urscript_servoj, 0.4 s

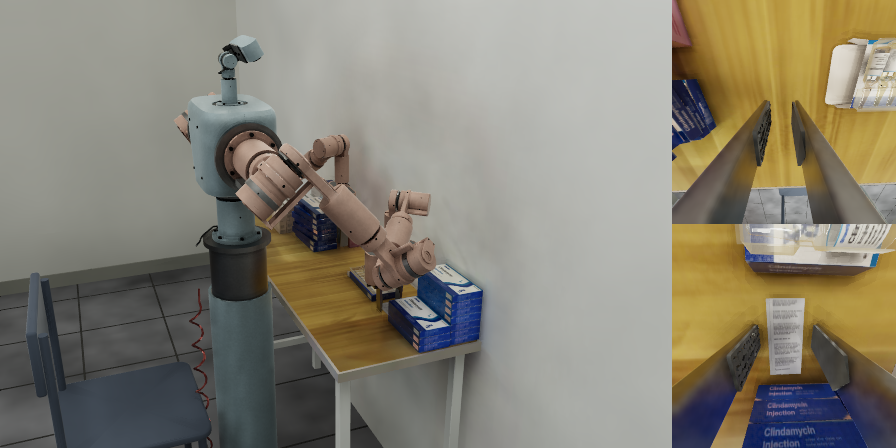R joints -48 79 43 -92 41 104 -38, 388 -158 18, 4 12 -99, 100 -1 4, 50. L joints -123 -95 146 -105 -29 124 -67, 389 185 84, 1 0 -100, -6 -100 0, 19. Camera -383 -1654 871, 35 87 -34, 93 -38 0
servoj([-0.8460, 1.3705, 0.7445, -1.6010, 0.7234, 1.8210, -0.6608]) # right
rq_move(99) # right
servoj([-2.1449, -1.6517, 2.5543, -1.8336, -0.5117, 2.1653, -1.1653]) # left
rq_move(195) # left

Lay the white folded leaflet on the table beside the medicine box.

servoj([-0.8303, 1.3742, 0.7518, -1.6164, 0.7354, 1.8496, -0.6488]) # right
rq_move(100) # right
rq_move(192) # left
